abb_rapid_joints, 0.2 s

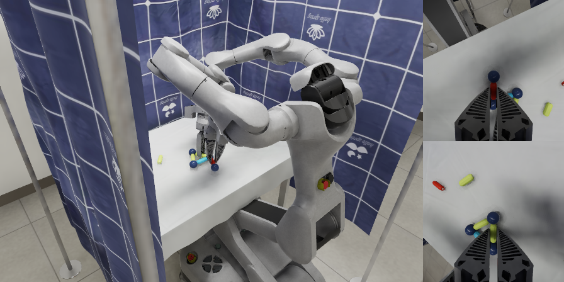R joints 32 -16 -119 -69 162 -62 -29, 457 46 26, -14 28 -95, 41 -86 -31, 18. L joints -53 22 129 -119 6 -28 -55, 368 52 45, 9 8 -99, 44 89 11, 16. Camera -465 763 889, 63 -53 -56, -65 -76 0
T_ROB_R: MoveAbsJ [32.2,-15.6,-119.3,-69.3,161.6,-61.8,-28.5], vmax, fine, tool0;
T_ROB_R: g_MoveTo 17.8;
T_ROB_L: MoveAbsJ [-52.8,22.4,129.0,-118.7,6.5,-27.6,-54.7], vmax, fine, tool0;
T_ROB_L: g_MoveTo 15.9;

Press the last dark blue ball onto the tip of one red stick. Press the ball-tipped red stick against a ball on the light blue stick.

T_ROB_R: MoveAbsJ [32.4,-15.8,-119.3,-69.7,161.6,-61.3,-28.7], vmax, fine, tool0;
T_ROB_R: g_MoveTo 13.8;
T_ROB_L: MoveAbsJ [-52.8,22.4,129.0,-118.7,6.9,-27.5,-54.7], vmax, fine, tool0;
T_ROB_L: g_MoveTo 0.2;
